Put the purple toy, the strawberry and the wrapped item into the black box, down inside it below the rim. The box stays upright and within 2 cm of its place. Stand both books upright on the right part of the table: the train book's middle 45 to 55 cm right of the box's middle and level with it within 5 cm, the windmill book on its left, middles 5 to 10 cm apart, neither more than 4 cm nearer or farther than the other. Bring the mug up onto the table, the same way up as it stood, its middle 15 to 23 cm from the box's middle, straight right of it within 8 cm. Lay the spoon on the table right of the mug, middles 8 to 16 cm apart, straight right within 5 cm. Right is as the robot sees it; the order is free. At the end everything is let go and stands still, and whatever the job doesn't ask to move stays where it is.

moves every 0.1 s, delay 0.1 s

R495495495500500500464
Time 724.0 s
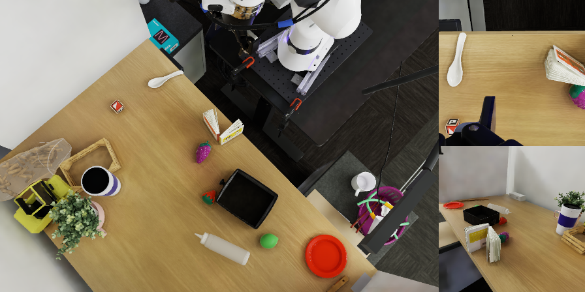C578 R507719369488599500566508425088e610665441

R490489491500500500464
R477499490500500499467
R466511490500501499476
R451534493502503496485
R440551497504505493495
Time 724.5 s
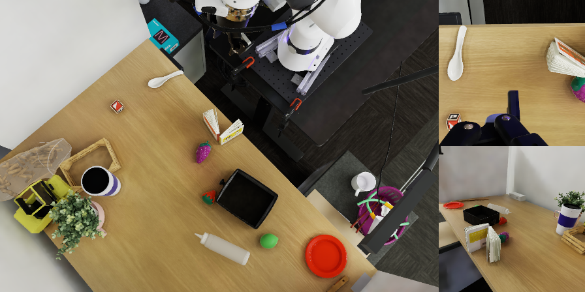C578 R502720367488599500565507425055e606663438

R432563501506507490500
R428568503507508488500
R425568504507508488500
R424567503507508488500
R424567501507508487500
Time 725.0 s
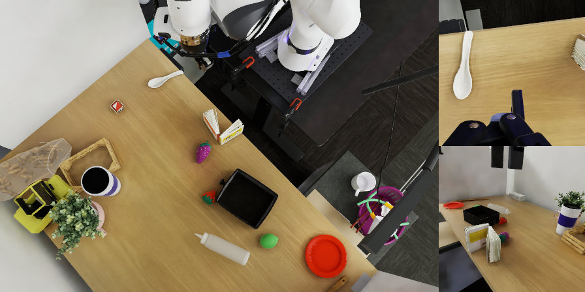C578 R479745368502600506557503418053e580652420

R424567499506508487500
R424568497505508487500
R423569497504508487500
R432569509503507489500
R441569521503505492500
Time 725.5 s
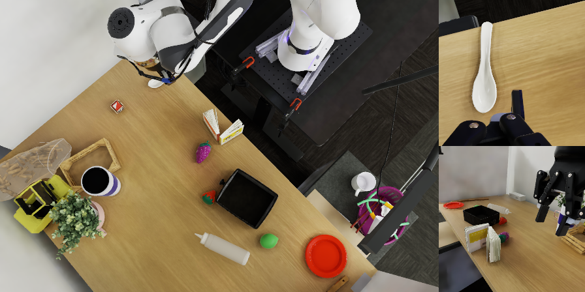C578 R456771369519598511547501412053e550654398

R460559533501502495500
R476547539
R488529533
R495516525
R498505512
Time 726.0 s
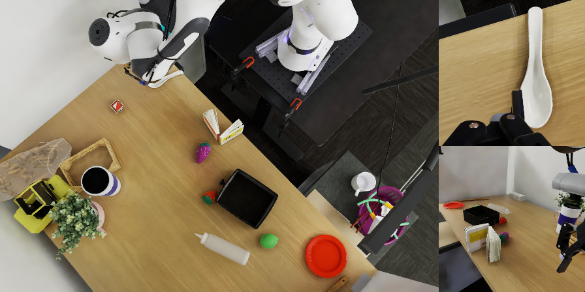C578 R447790383524596514545502411053e533663390

R500501503
hold
R501499497
R501499497
R501499498
R502499498
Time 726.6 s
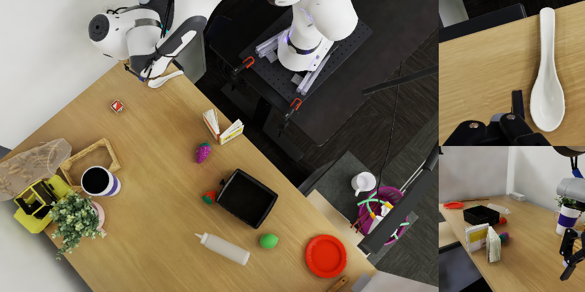C578 R446790384524596513546501411053e532663391

R502499500
R502498500
R502498501
R502497501
R501498500
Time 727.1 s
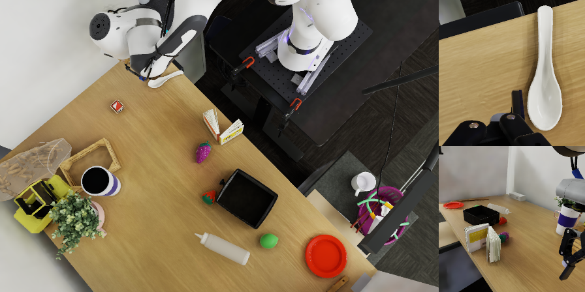C578 R446790384523597512546500411053e532663391

hold
hold
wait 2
R496507496
R491513492
R489519490
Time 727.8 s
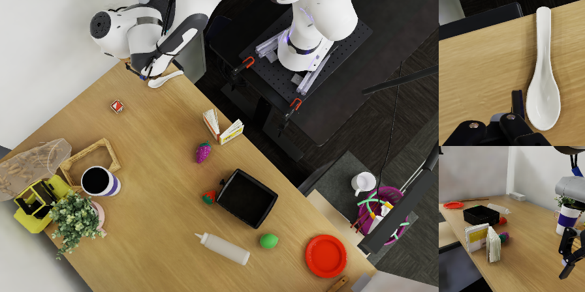C578 R447790383523597511546499411053e532663391

R488525490
R490529493501500501500
R492530495501501502500
R499526501500501503500
R507522506499501504500
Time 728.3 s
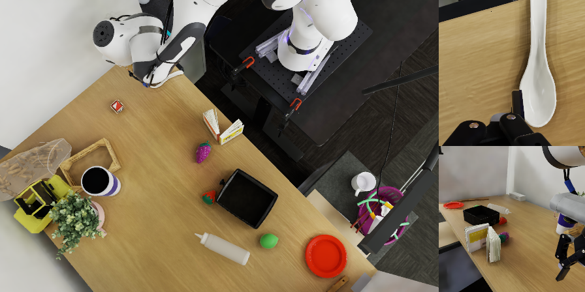C578 R445797380521597511546500411053e530665389

R513518510498501505500
R516516512497500505500
R517515511497500505500
R516515509497500505500
R513517506498500503500
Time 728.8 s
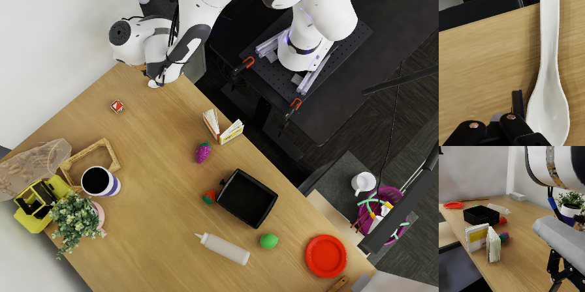C578 R449806384514599508546501411053e530665390

R510519504
R506520503
R503520502
R500520502
R498519502
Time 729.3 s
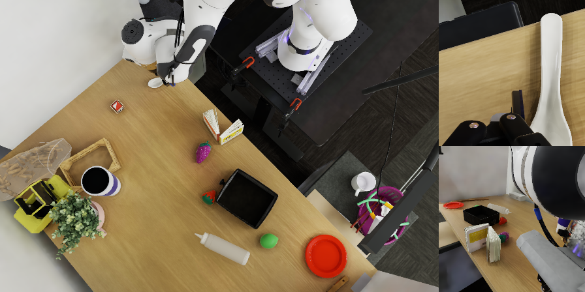C578 R453812385513599507545500411053e530665390

R497516502
R497514502
R497510501
R496508501
R496506501
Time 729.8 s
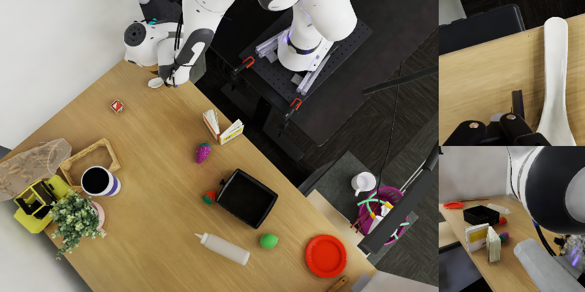C578 R454815386513599507546500411053e528666389

R496506501
R496506500500499500460
R496506500500499500460
R497505500500499500460
R497504500500500500460
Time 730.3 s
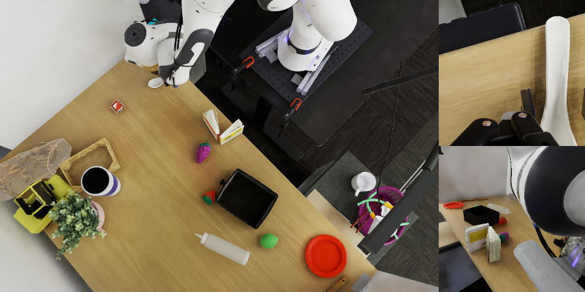C578 R453815386512599507546500411036e528666389

R496502500500500500469
R496500500500500500478
R497500500500500500483
R499500499500500500483
R499500499500500499483
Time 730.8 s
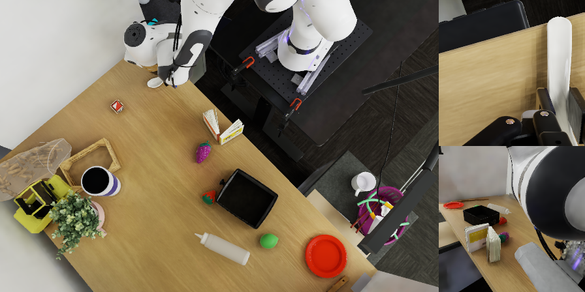C578 R453816386512599507546500411017e527667389

hold
hold
hold
hold
R502500500
R504500501
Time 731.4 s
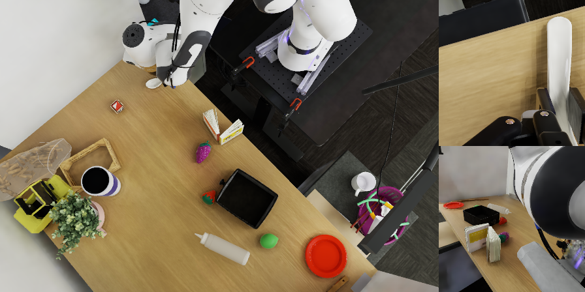C578 R452816385512599506546500411017e527667389

R504500502
R504500502
R504500502
R504500501
R503500501
R503500501
R503500501
R498491500
R492482498
R492476489
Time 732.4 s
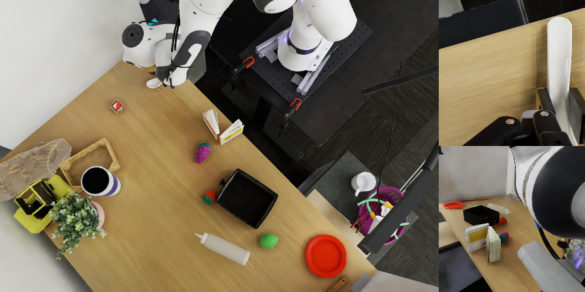C578 R452816385514599507546499411017e527667389

R490471480500499502490
R500471457500495502490
R510473436501491503490
R521477418501488503490
R526480411502486503490
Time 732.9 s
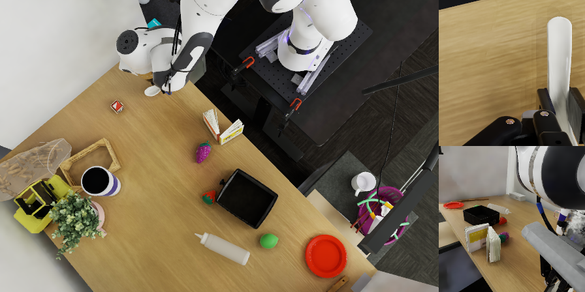C578 R453809369514599505553497415017e530666386

R529483411502485503490
R528486415503484503490
R523491427503487503490
R519496437503491503490
R510505457502495503490
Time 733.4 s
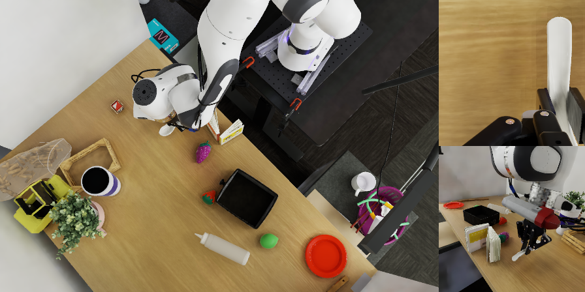C578 R467807336513599508569496428017e535665379

R503514473503498504490
R497519488503500504490
R493522496502501504490
R491519497501501505490
R490515497501501505490
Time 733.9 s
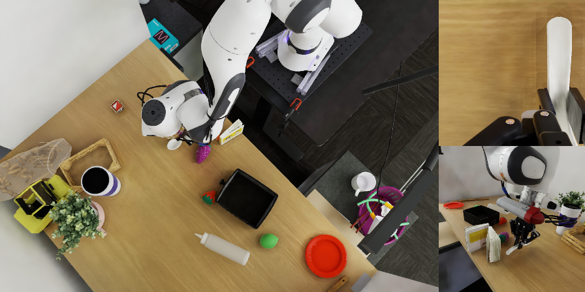C578 R470812331514599509571496429017e535668374

R490510496501501505490
R490507495500501505490
R490503494500501505490
R491502495500501505490
R491502495500501505490
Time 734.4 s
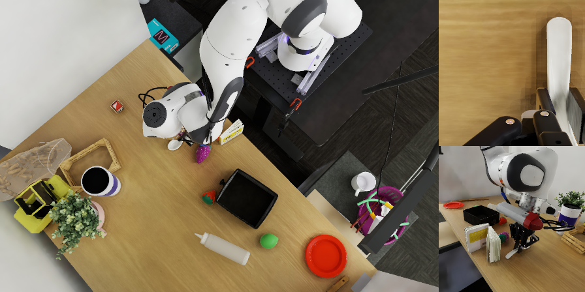C578 R470816331514598510571497429017e533670373

R491502495500501505490
R491502495500501505490
R491502495500501505490
R493501496501501504525
R496501498501500502525
R498500498501500501525
R499500499500500501516
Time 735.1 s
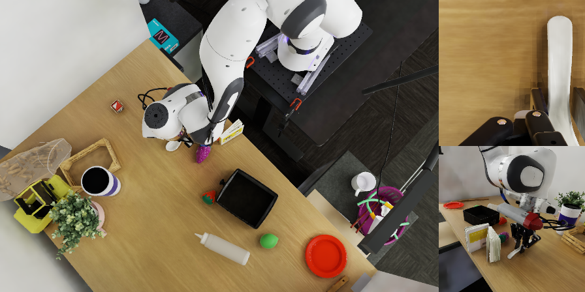C578 R468816330511599510570499429034e533670372

R499498499500500501508
R500498500
R500498501
R500498502
R500498502
R500498502
R500498502
R500498502
R501498501
